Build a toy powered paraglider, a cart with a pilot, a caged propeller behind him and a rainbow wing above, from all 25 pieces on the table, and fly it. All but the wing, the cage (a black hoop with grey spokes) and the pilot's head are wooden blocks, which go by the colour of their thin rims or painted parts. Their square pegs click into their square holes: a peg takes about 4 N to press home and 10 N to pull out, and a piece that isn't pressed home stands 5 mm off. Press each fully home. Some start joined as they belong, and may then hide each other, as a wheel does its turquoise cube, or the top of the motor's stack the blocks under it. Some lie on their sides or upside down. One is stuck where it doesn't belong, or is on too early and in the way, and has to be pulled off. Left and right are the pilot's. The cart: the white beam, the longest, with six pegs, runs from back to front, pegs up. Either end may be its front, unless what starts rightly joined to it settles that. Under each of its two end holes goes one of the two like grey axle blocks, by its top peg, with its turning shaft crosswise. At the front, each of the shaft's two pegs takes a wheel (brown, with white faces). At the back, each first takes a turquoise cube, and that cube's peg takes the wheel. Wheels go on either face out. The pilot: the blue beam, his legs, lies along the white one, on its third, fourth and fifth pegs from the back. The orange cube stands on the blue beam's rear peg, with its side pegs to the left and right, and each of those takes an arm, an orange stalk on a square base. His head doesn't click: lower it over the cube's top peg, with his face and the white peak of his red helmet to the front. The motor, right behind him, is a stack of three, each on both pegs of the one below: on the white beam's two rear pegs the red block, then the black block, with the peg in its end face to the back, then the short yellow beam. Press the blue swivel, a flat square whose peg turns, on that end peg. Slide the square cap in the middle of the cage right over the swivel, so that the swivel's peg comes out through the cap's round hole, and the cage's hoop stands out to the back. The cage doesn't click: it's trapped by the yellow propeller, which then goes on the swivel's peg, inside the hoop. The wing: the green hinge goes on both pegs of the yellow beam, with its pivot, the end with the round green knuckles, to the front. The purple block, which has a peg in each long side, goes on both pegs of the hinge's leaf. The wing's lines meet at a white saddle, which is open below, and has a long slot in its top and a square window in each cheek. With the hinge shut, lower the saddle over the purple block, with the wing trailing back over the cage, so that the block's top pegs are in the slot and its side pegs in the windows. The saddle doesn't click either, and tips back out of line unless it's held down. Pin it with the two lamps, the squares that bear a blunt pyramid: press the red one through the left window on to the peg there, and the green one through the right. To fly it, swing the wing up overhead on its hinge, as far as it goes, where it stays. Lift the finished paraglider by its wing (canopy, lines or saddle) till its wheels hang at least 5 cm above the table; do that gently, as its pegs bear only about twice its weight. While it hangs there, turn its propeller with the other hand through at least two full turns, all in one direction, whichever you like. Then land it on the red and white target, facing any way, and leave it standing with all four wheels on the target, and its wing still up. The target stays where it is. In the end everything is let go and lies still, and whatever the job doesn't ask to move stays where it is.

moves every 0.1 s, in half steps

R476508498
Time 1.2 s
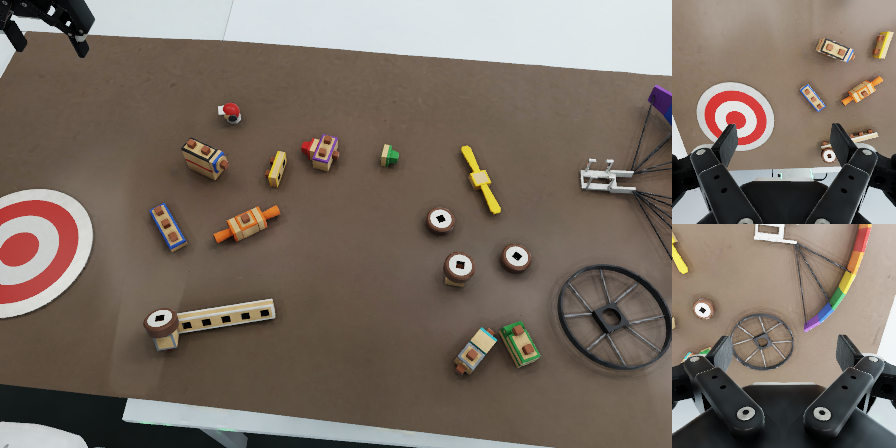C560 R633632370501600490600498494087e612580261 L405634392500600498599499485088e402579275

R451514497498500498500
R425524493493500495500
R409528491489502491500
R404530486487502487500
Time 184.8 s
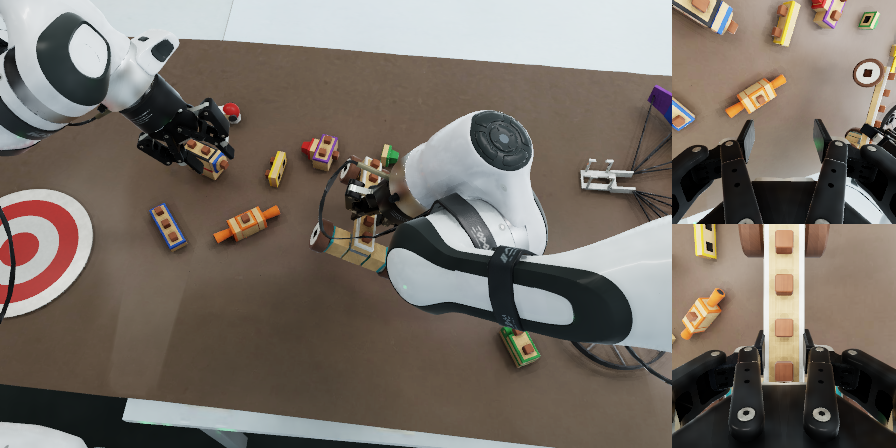C560 R513686356466590528590540483032e599579256 L454675376547588493588454511059e405578267

R479524494514494477490 L433544475493480533500
R473532493513494473490 L429548473495478533500
R471542495513492467490 L421554472496474537500
R476540502509494471490 L433546473497478532500
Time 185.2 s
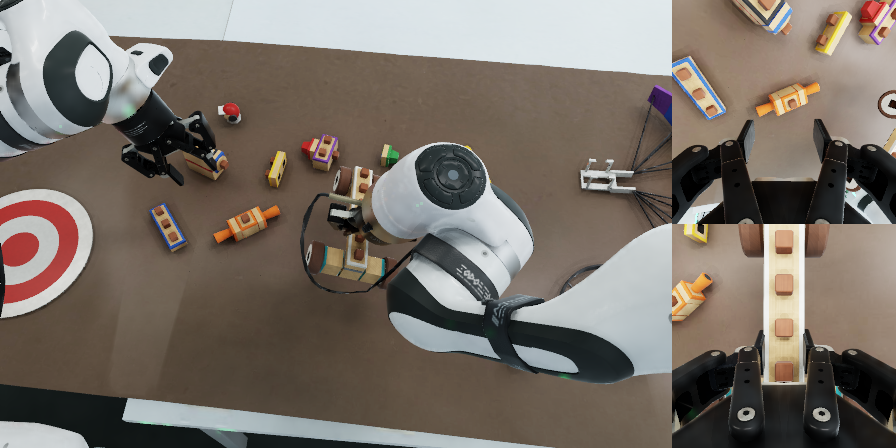C560 R510689351477591533596527491032e598579255 L445681374535594495591467524059e406578266

R468544505509492469490 L431552471497476534500
R465550508510490463490 L425556471498474536500
R469542511507494469490 L435546474497478530500
R465550512507494469490 L433554473497476532500
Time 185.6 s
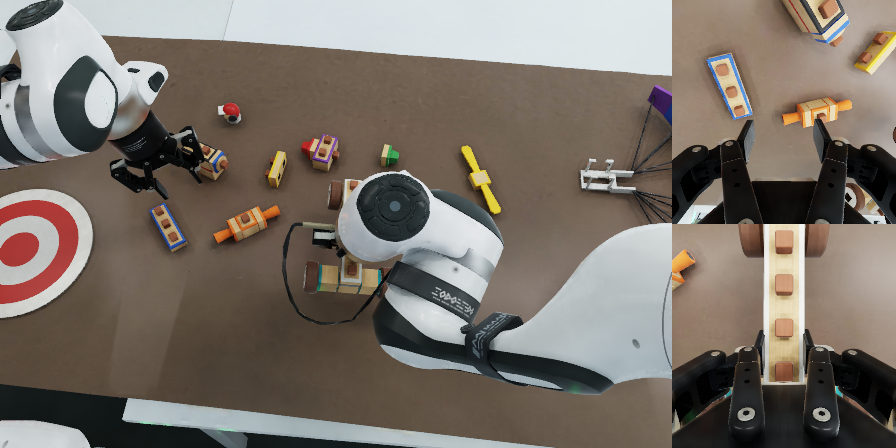C560 R508694348490593536599512497032e593580257 L437688372523597497591480537059e407578264

R467556515507494469490 L429558475499474534500
R474550519506496475490 L439550476501478532500
R476550521504498483490 L447552477501482528500
R480546524503500492490 L454550479501484526500
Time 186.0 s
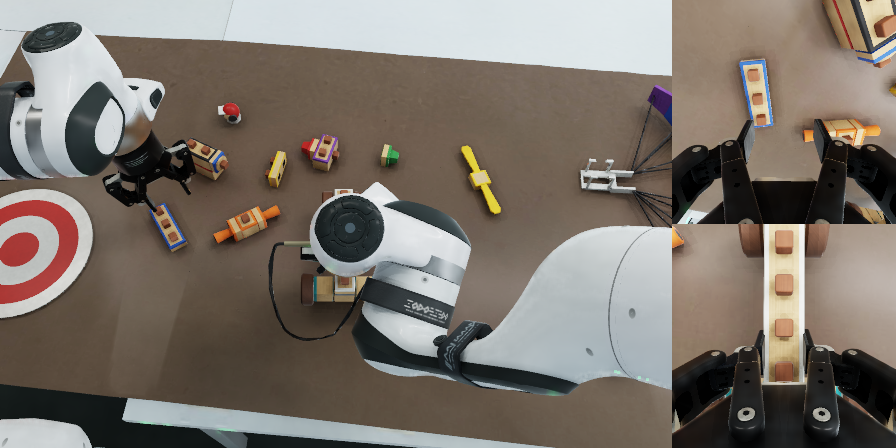C560 R505700347498593537600502501032e587582259 L431695371511599499587490548059e407578264

R486542523503502494490 L456548480500486524500
R488536523 L460546484500488522500
R486528523 L467536487500492518500
R484522524 L473534491499496514500
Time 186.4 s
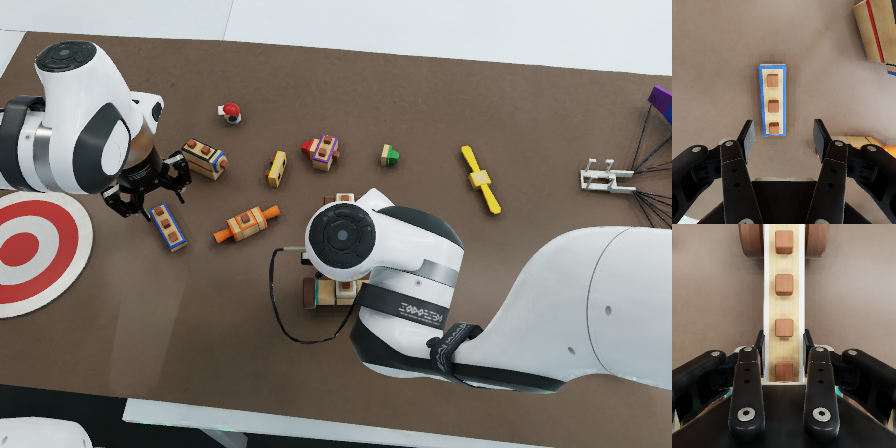C560 R506704347500593537600500500032e585583261 L427699369504600501584496554059e408578264

R482516524 L479534492499500510500
R482514524 L481536494499502508500
R482514524 L483538496499502508500
R482514522 L483538496497502508500
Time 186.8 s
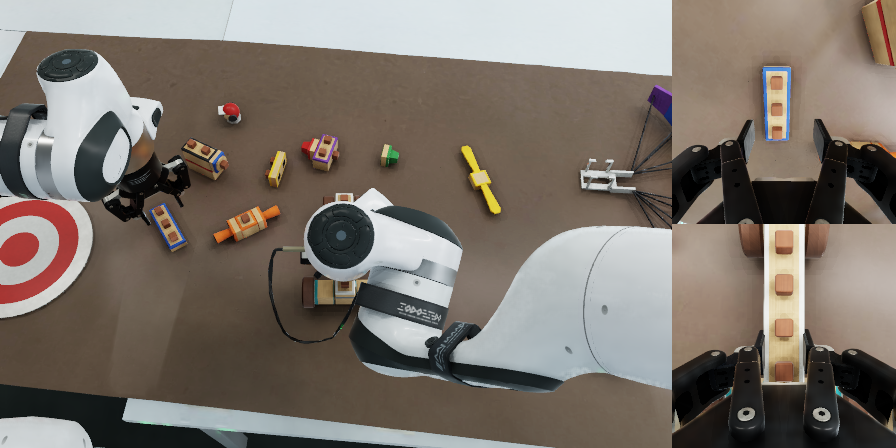C560 R505704348500593538600500500032e584584261 L427702369504600502584496555059e408578265

R486514520 L485538495497502508500
R489512515 L486534497497502508500
R495506511 L488528497497502508500
R498500504 L488522497497502508500
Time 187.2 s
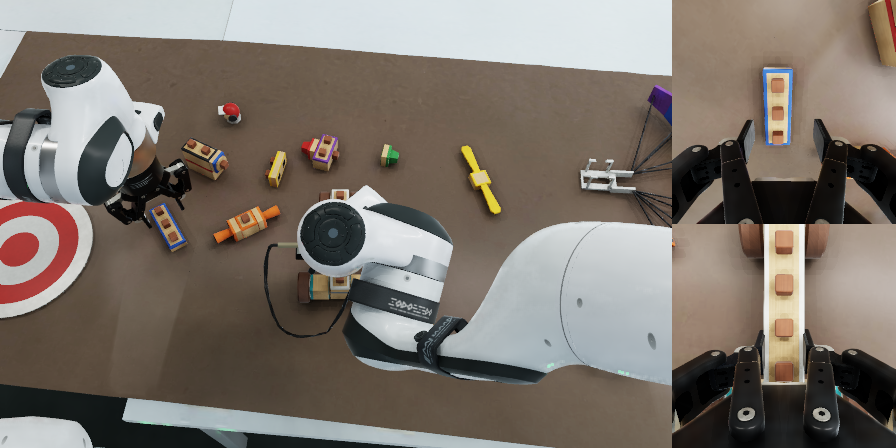C560 R504705351501592539600500499032e581585263 L426704369504600501583496555059e408578266

L487518495497502508500
R501500494 L488518497497504508500
R503500494 L486518497497504508500
R503500494 L490516497499502506500
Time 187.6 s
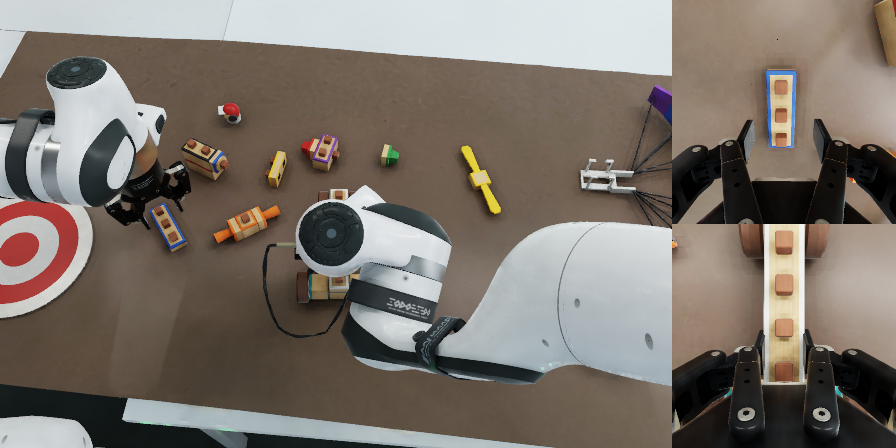C560 R503705351500592539600500500032e581585263 L425705369501600501584499554059e408578267

R506500495 L494512499
R506500495 L498506500
R506500495
R506500495
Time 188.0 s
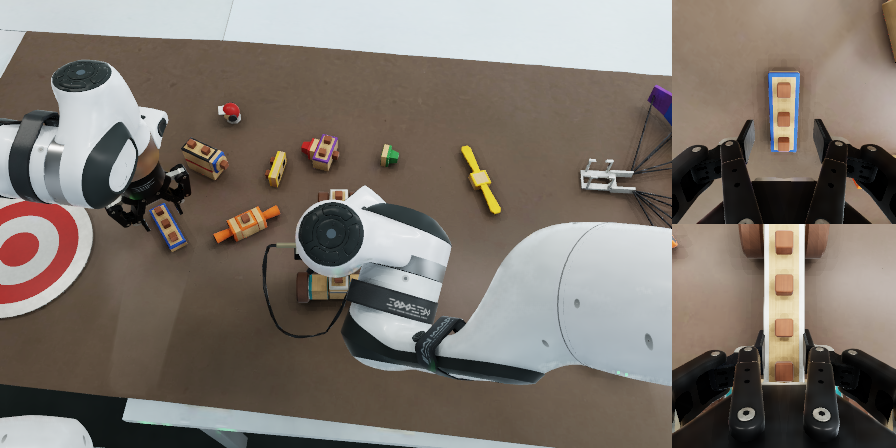C560 R503705351500592539600500500032e581585263 L425706369500600500584500554059e408579268

R506500495
R506500495
R506500495
R506500495
R504500496
R504500496
R504500496
R504500496
R504500498
R504500498
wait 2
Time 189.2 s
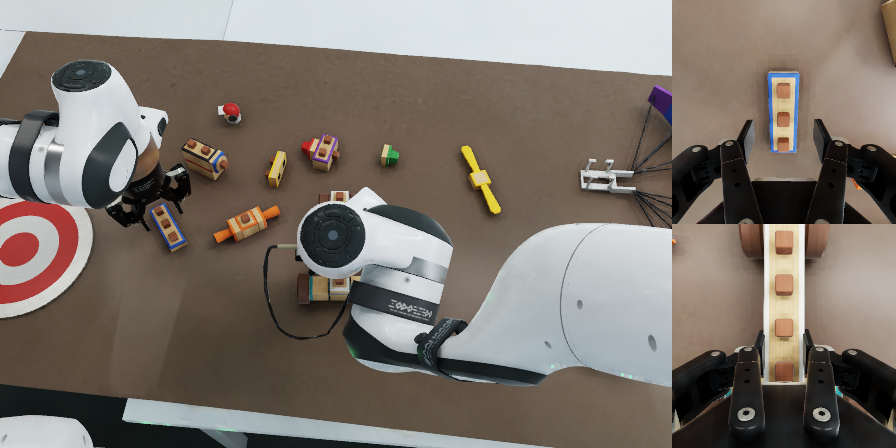C560 R504706350500592539600500500032e582585262 L425706369500600500584500554059e408579268

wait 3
L500506498
L498516498
L498524498
L500530498
L500532500
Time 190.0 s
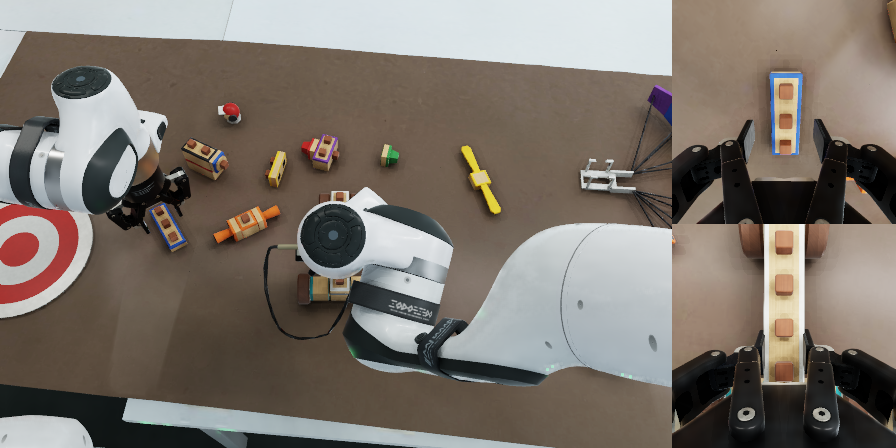C560 R504706350500592539600500500032e582585262 L424708368500600501584500554059e408579269

L502534502
L504530504
L505530506
L505532506
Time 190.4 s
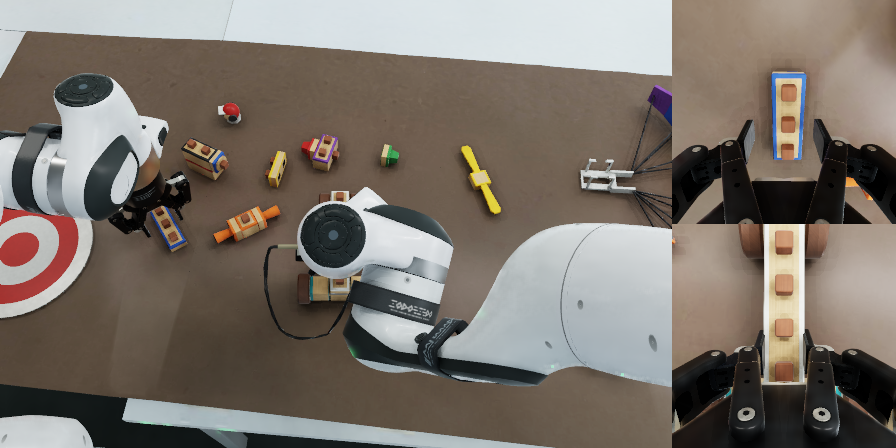C560 R504706350500592539600500500032e582585262 L424710368499600502584500554059e408579270

L505530506
L505524506
L505518506
L505514506
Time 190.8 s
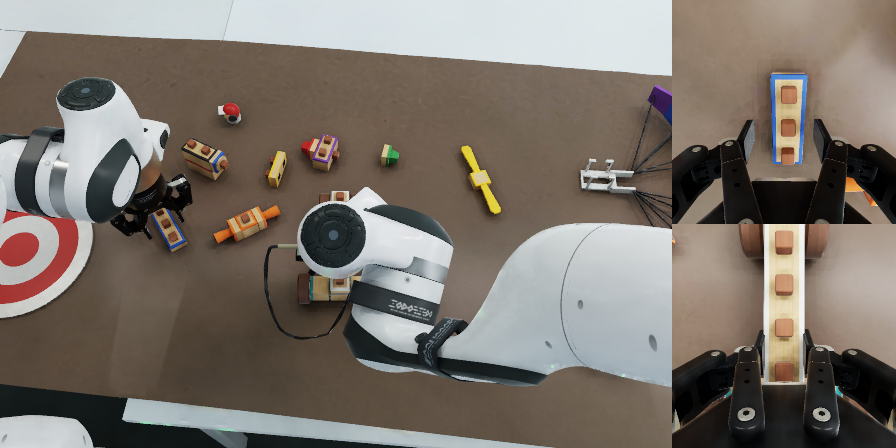C560 R504706350500592539600500500032e582585262 L424712368500600502584500554059e408579271

L505512506
L505512506
L505512506
L503510506
L503506508
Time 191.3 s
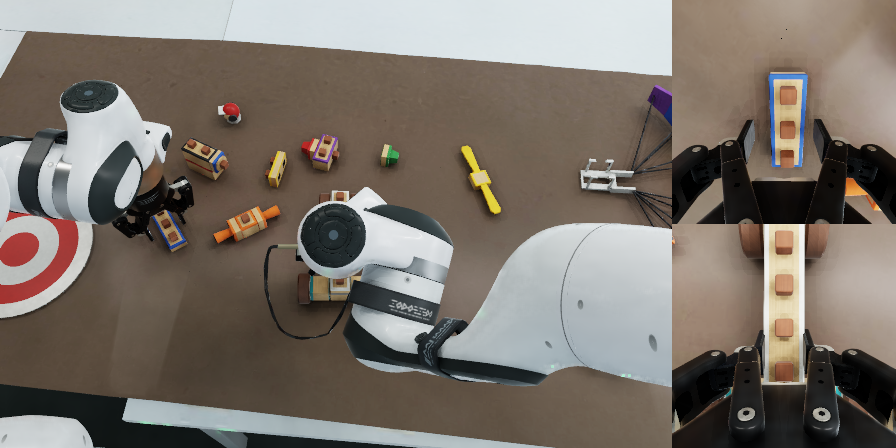C560 R504706350500592539600500500032e582585262 L425714368500600501584500554059e408579273

L501500508498500500460
L501498506500500500460
L498496502500500500460
L498496498498500500460
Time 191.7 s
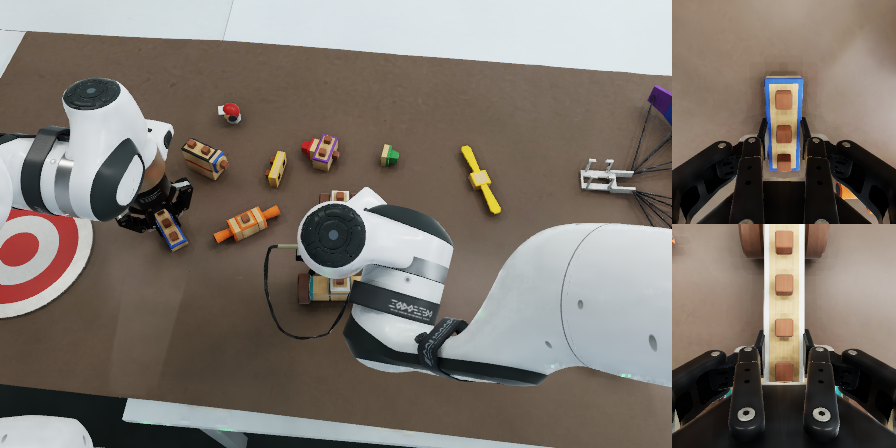C560 R504706350500592539600500500032e582585262 L425714369500600501584500554031e408579274

L498498496498500500469
L498498496498500500469
L500498496498500500469
L500498496
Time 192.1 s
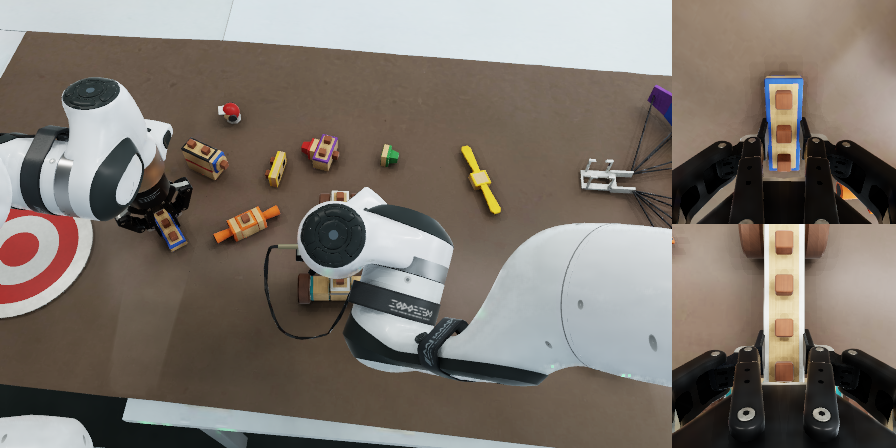C560 R504706350500592539600500500032e582585262 L425714369500600500584500554031e408579274

hold
hold
hold
hold
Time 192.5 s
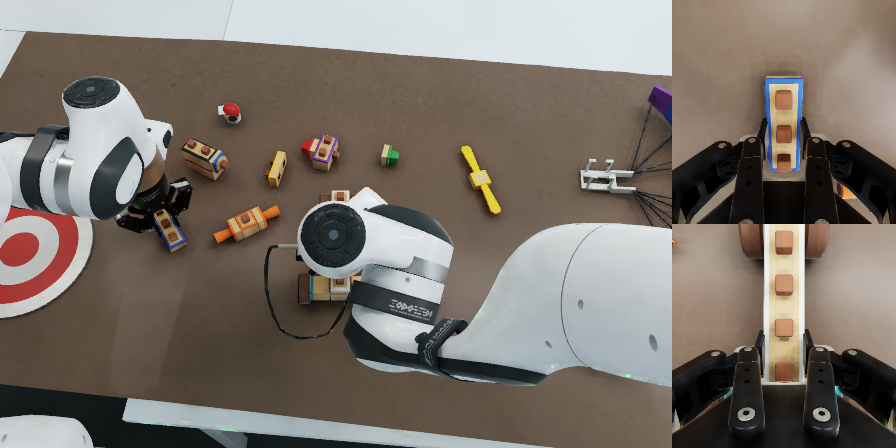C560 R504706350501592539600500499032e582585262 L425714369500600500584500554031e408579274

hold
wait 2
R500500500500500500517
R500500500500500500517
R500500500500500500517
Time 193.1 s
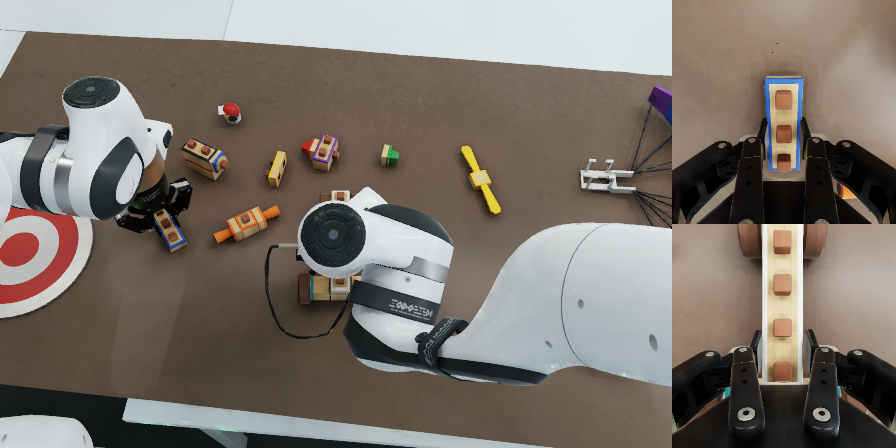C560 R504706350501592539600499499038e582585262 L425714369500600500584500554031e408579274

R496498500500498500510
R492498499
R492498499
R492498499
